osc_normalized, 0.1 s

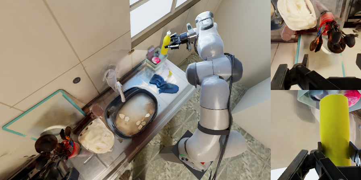R 614 -663 250, 63 63 -45, -71 71 -1, 51. L 351 294 442, 49 -1 -87, 2 100 0, 88. Camera 221 41 1007, 32 -31 -90, -69 -72 0

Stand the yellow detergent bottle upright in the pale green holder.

[0.003, 0.004, -0.001, 0.000, 0.000, 0.000, 0.38, 0.000, 0.000, 0.000, 0.000, 0.000, 0.000, -1.00]
